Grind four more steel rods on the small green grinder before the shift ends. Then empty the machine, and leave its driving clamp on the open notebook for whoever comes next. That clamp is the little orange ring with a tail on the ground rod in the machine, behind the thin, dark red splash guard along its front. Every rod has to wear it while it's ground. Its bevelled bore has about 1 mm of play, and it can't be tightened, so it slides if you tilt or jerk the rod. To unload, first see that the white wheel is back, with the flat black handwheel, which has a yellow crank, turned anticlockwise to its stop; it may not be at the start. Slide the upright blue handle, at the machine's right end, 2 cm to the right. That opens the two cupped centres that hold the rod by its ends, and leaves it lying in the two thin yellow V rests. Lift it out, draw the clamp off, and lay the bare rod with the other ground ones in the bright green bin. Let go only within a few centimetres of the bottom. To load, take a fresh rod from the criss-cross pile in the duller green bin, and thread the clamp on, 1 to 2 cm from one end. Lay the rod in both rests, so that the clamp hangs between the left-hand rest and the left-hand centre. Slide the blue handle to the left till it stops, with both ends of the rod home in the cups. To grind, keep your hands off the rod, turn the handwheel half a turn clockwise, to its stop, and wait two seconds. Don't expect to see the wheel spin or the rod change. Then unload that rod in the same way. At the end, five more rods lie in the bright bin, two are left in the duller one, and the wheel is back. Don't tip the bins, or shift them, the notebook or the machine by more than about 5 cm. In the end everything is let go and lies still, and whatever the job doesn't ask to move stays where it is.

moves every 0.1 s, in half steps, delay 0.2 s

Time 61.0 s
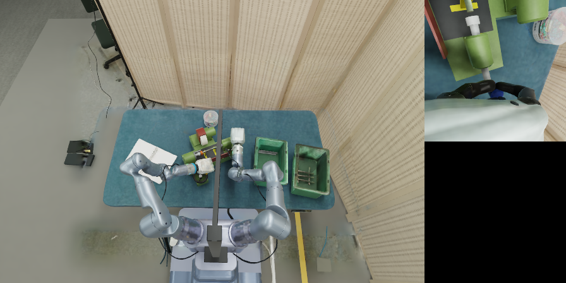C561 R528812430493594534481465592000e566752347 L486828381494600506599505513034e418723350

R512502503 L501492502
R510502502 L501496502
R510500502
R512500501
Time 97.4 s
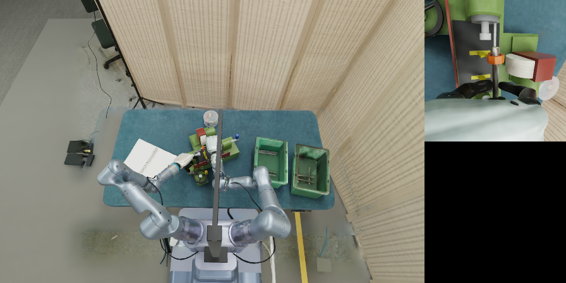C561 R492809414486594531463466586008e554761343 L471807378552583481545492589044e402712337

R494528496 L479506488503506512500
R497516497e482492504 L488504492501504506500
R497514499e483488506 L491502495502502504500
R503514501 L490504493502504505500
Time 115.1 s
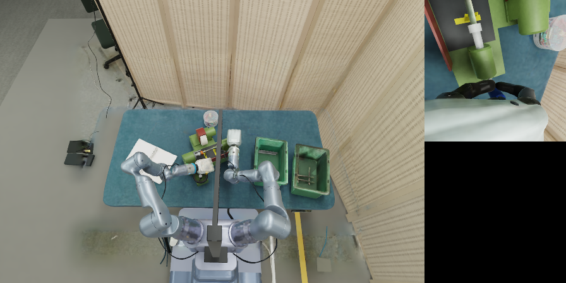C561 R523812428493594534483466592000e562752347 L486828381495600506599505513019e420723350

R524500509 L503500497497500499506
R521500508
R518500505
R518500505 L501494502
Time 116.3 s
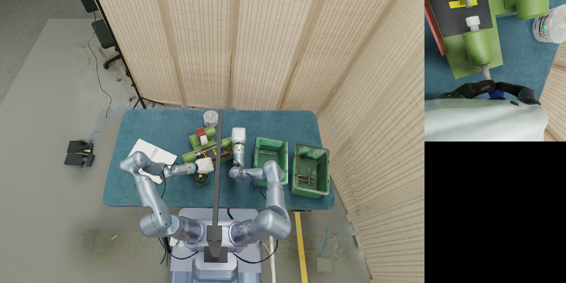C561 R530812431493594534482466592000e567751347 L485826381494600506599505513038e419720350

R512500501
R510500502
R510500502
R510500502
R501498497 L500482500
R491498495 L500466500
R469496485500500500514 L495456498498492496500
R448494477500498500506 L486452493493484494500
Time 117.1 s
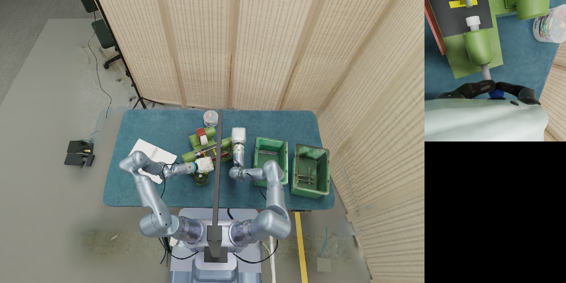C561 R530812431493594534482466592000e566751347 L485824381494600506599505513038e419718350

R430496472498490501500 L476468491489476490506
R430498472498484501505 L472484491488470488506
R433500473501480502514 L466494487485466487506
R432500472501478502510 L468492488484466485505
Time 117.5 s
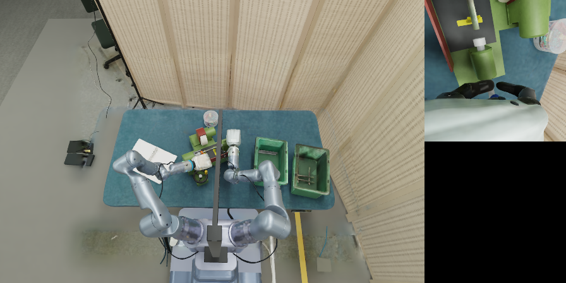C561 R521811426493594533479466592003e562751348 L482816380499600501597501525039e415712346

R431502470500480500512 L466492489485468487505
R430502472500482500509 L467490491485468487505
R431508470498486501507 L467490491485468487505
R432514472498492501505 L466492489485468487505
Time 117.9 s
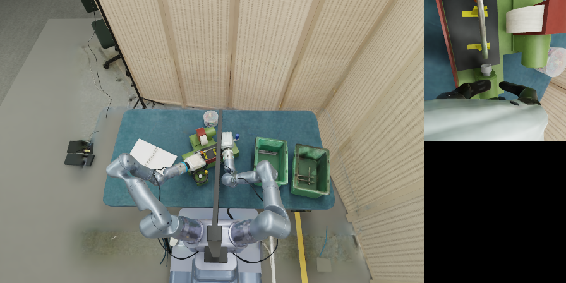C561 R510811422489594533469465589013e560751348 L476814378508599492589496545041e410712343

R435516473 L468492488485468487506
R440516474 L472492491486470489505
R459510481 L482494495492480493500
R473518488 L482494495492482493505
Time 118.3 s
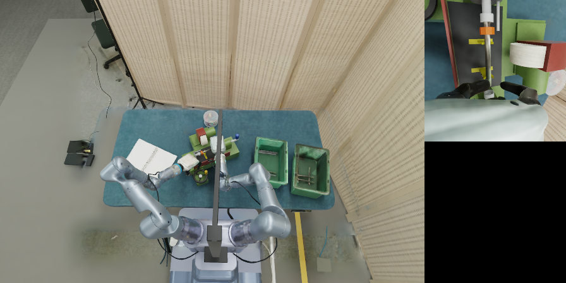C561 R498814417488594532464466587016e552754347 L470812376520597485576494565043e406711339

R481524491 L480494494491480491505
R477526488 L480496494493482494505
R481516491 L487498495494488496500
R487514495 L489498496496490495505
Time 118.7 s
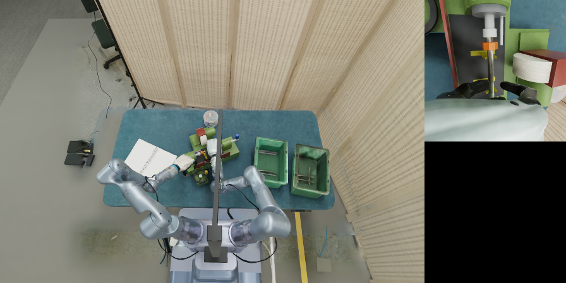C561 R492818414488594532465466587016e546758344 L465811375530594482564495577045e403709337

R489514496e481498498 L489498496497490497505
R490516493e481496498 L492498497497492497500
R491514495 L492498497497492497500
R494516496 L492500497497492497500
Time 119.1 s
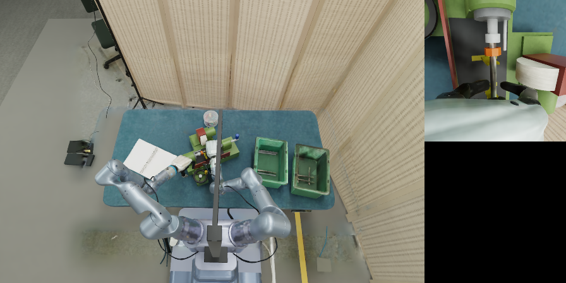C561 R491821414487594532465466587016e543759343 L464810374533593481559495581046e402709336

R491514495 L494498496497492497500
R491508495 L495498498
R492504497
R492502497
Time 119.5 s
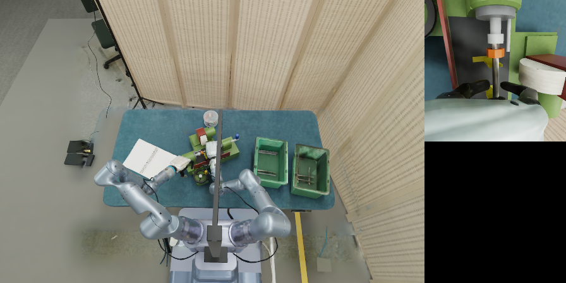C561 R491824414488594532465466587016e542760342 L462810374535592481555496584046e402709335

R494500496
R494500496
R494500496
R495500498
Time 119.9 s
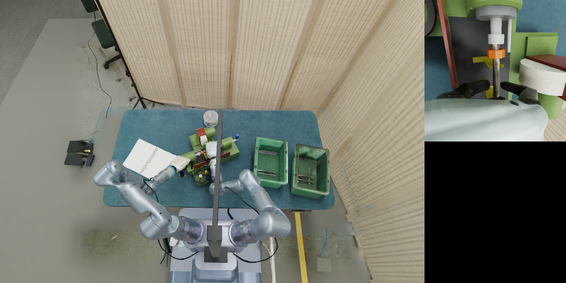C561 R491824414487594532464466587016e541761342 L462810374536591481554496584046e402708335

R495500498
hold
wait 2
R499500498500500500480
R500500500500500500480
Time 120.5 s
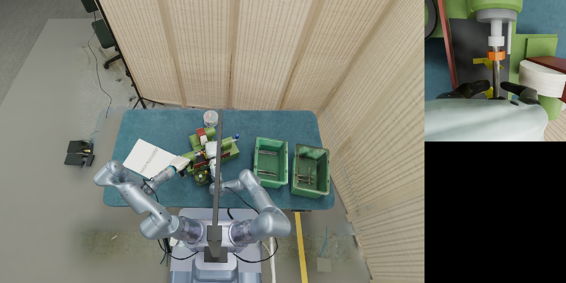C561 R491824414487594531464466587016e541761342 L462810374536591481554496584046e402708335

R500502500500500500495
R500502500500500500495
R500502500500500500495
R508500503 L511498504499498494500
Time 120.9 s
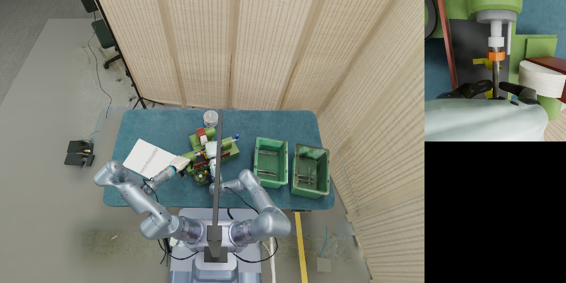C561 R490824414487594532464466587009e541761342 L462810374536591481554496584046e401709335

R513500505 L519494509496494486500
R516494506 L533490516495490478500
R511490504 L544486520494486472500
R509474505 L549486522493484470500
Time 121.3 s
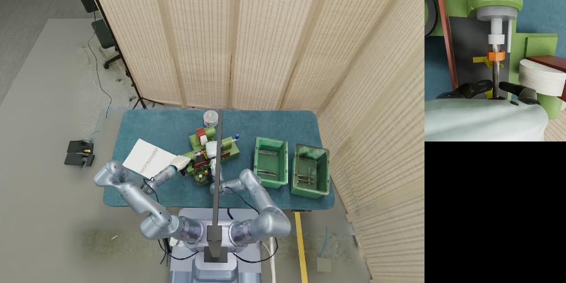C561 R491824414487594531463466587009e542760342 L465809375544588481550494586046e401710335

R506460504 L548486524493484470500
R511440510e512452525 L545486521494486472500
R513430509e517442527 L540488519495488474500
R517434512 L531490515495490480500
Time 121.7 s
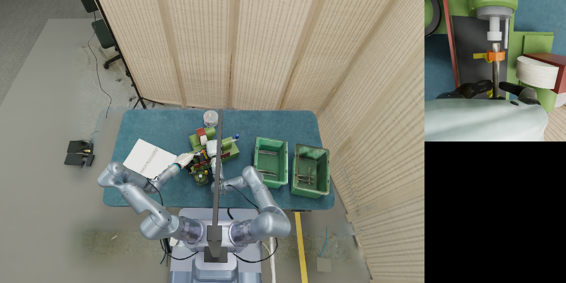C561 R492820414487594531463467587009e545757344 L474806379562577482539490591046e401715336

R523440512 L531490515496490482500
R532436512 L536488517495488478500
R535442515 L533492514495490480500
R546462505503508501496 L536490517494488476500
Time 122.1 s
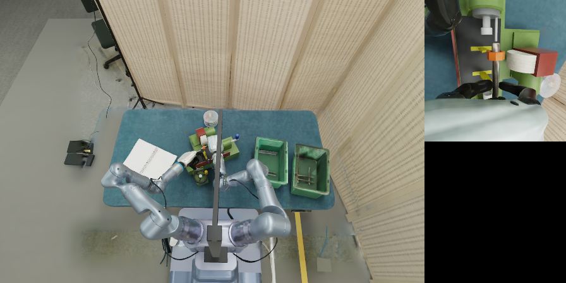C561 R495806415487594530463467587009e550746350 L482803383576563486528488595046e401722337

R558476491500510500496 L545486521493486470500
R567484487500510500496 L547484522494484468500
R568488489502512499496 L545486521492484468500
R569492486502512499496 L540486521492484468500
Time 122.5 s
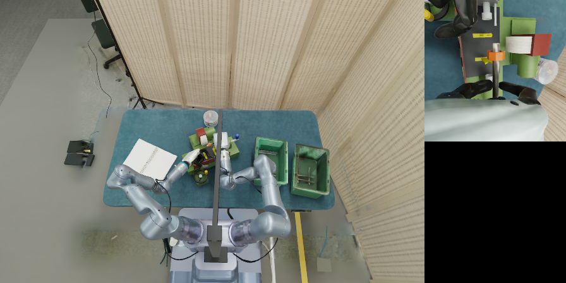C561 R504799414488594531466467588009e557740351 L490800387588546491516488598046e403731339

R566490485502510499496 L538484520493484470500
R568490485502510499496 L538484520493482470500
R566490485502512499496 L540484521492482468500
R566490485502512499496 L547486522492484468500
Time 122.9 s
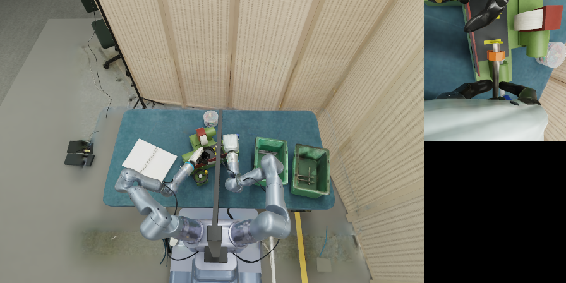C561 R517798410490594532472467590009e564739351 L498797391597524500502492600046e406742339

R566490485503510501496 L552486523493486470500
R568490485502510499496 L562488516495490480500
R568490485502512499496 L568494513497494488500
R539492493502508499496 L543496507498498495500
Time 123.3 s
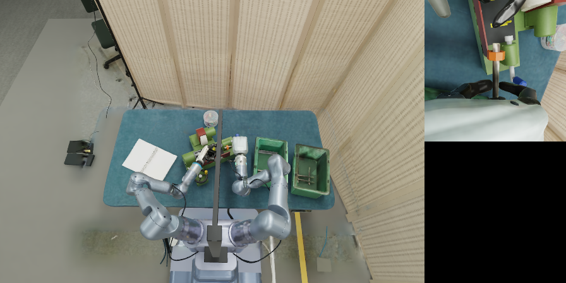C561 R530796406492594532479467592009e571738349 L508794395599503511489498599046e413753340

R532494494502506499496 L535500504
R535492491e526504490 L540500506
R541492493502506499496 L545498502
R529494496502506499496 L533498505
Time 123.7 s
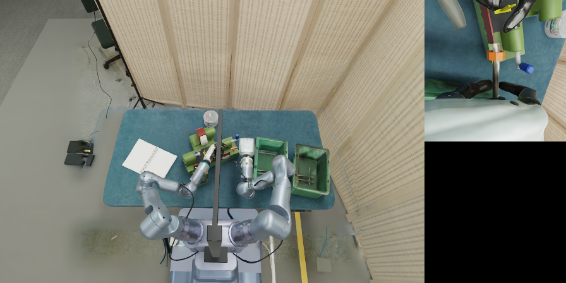C561 R538796404494594533483467593009e576738348 L517794397599500513487500599046e422757342

R523494496 L526500504
R521494497502504499496 L523500503
R519496498 L521500502
R514496498 L518500501
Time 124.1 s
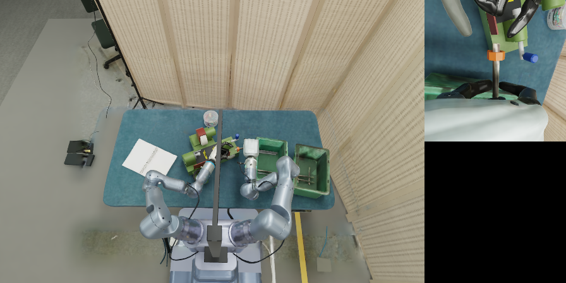C561 R544795402495594533486467593009e580737347 L524793398599500513487500599046e427759344

R516496497502504499496 L518500501
R514494498 L518500501
R514496498 L516500501
R511496500e514506492 L511500500
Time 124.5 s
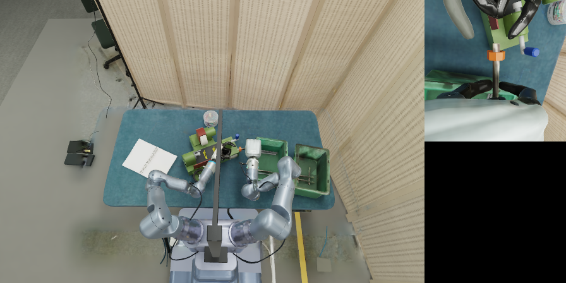C561 R546795401496594533487466593009e581738346 L527793398599500513487500599046e430759345

R507498501e510506493 L506500499
hold
hold
hold
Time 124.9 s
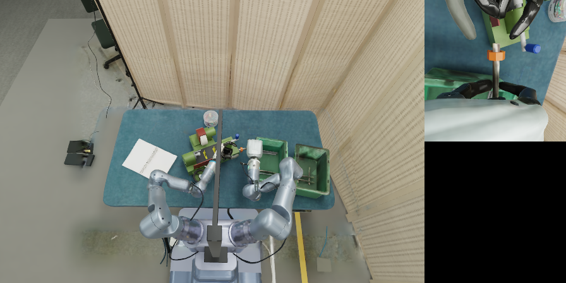C561 R548794401496594534488466593009e583738345 L528793399599500513487500599046e432759345

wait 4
L512500501500500500494
L520502504500500500494
L521500503
L514502502
L513500500
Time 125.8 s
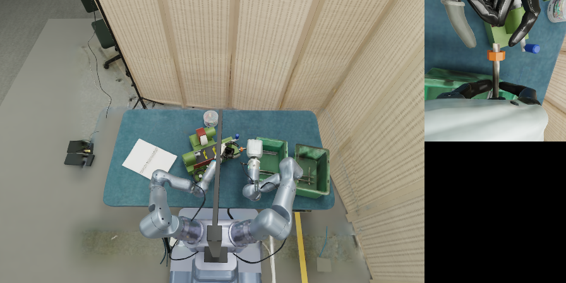C561 R548794401496594534488466593009e583738345 L531793399599500513487500599046e435760345

L514500502
L514500502
L514500502e519490509
L509500500e516486510
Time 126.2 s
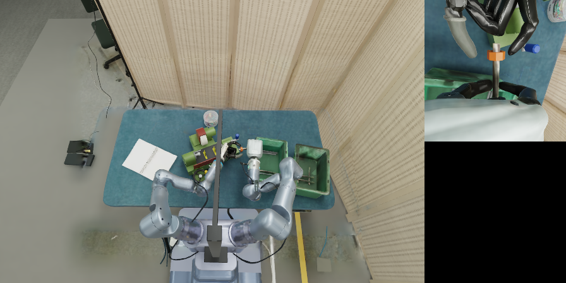C561 R548794401496594534488466593009e583738345 L534794399599500513487500599046e438760346

L502502499503500501460
L496502502501500502460
L501502497500502500482
L501502497500500500482
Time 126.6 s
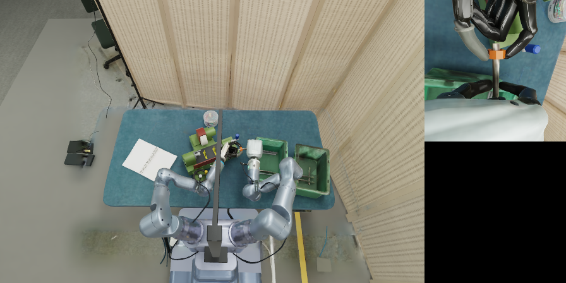C561 R548794401496594534488466593009e583738345 L536793400599500513487500599023e440759347

L500502500500500500482
hold
hold
hold
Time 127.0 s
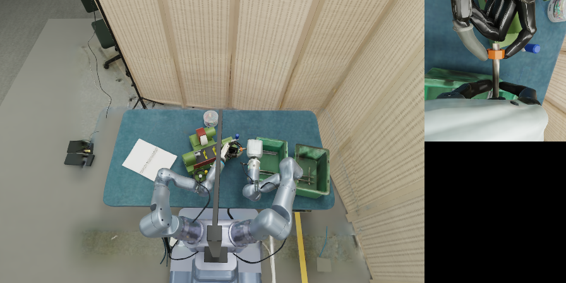C561 R548794401496594534488466593009e583738345 L536793400599500513487500599023e440759347

hold
R505498502
R512498501
R523500503
R533500505
